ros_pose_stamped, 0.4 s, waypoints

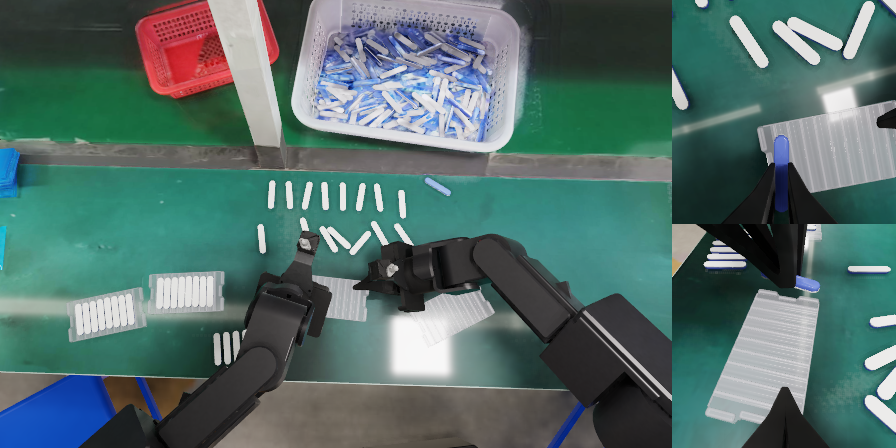R 500 7 18, 0 83 -56, 100 0 1, 0. L 499 100 45, 37 -14 -92, -40 -92 -2, 8. Camera 354 59 896, 28 -3 -96, -10 -99 0
right_pose: {position: {x: 0.4996, y: 0.0075, z: 0.0177}, orientation: {x: -0.623, y: -0.626, z: -0.333, w: 0.330}}
right_gripper: {position: 0.0000}
left_pose: {position: {x: 0.4991, y: 0.1002, z: 0.0455}, orientation: {x: 0.958, y: -0.203, z: 0.199, w: 0.033}}
left_gripper: {position: 0.0076}

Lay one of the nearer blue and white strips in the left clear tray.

right_pose: {position: {x: 0.4996, y: 0.0073, z: 0.0177}, orientation: {x: -0.623, y: -0.626, z: -0.332, w: 0.330}}
left_pose: {position: {x: 0.4933, y: 0.0913, z: 0.0467}, orientation: {x: 0.975, y: -0.082, z: 0.207, w: 0.015}}
left_gripper: {position: 0.0049}
